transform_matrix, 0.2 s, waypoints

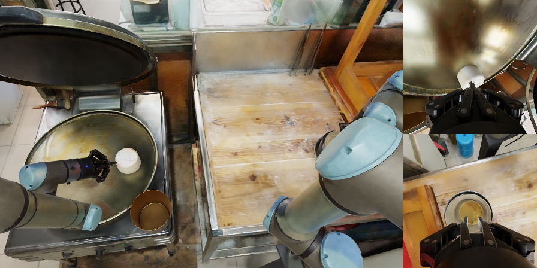R 345 -690 161, 0 0 -100, 37 93 0, 31. L 522 191 28, 39 -59 -71, 91 10 41, 0. Camera 6 1 940, 52 -17 -83, -25 -97 5
right matrix: -0.929 0.370 0.000 0.345 0.370 0.929 0.000 -0.690 0.000 0.000 -1.000 0.161; gripper: 0.031
left matrix: 0.174 0.906 0.386 0.522 0.799 0.100 -0.593 0.191 -0.576 0.412 -0.706 0.028; gripper: 0.000

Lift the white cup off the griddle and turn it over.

right matrix: -0.929 0.370 0.001 0.345 0.370 0.929 -0.001 -0.689 -0.001 0.000 -1.000 0.160
left matrix: 0.588 0.710 0.386 0.522 0.748 -0.297 -0.593 0.192 -0.307 0.638 -0.706 0.027
